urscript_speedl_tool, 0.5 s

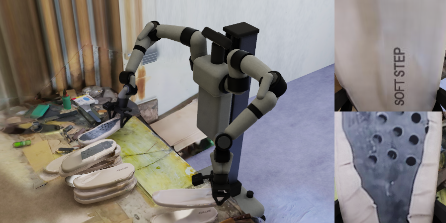R -254 1153 1586, -28 90 -33, -74 1 67, 76. L 202 1148 1086, -1 100 0, 0 0 100, 73. Base. Camera 1250, 0 56 83, 100 0 0

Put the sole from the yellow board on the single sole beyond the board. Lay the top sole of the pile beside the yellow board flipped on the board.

speedl(in_tool([0.103, 0.006, 0.049, -0.08, 0.01, 0.17]), a=5) # right
rq_move(155) # right
speedl(in_tool([0.000, 0.000, 0.000, 0.00, 0.00, 0.00]), a=5) # left
rq_move(165) # left
set_base([0.000, 0.000, 0.004])
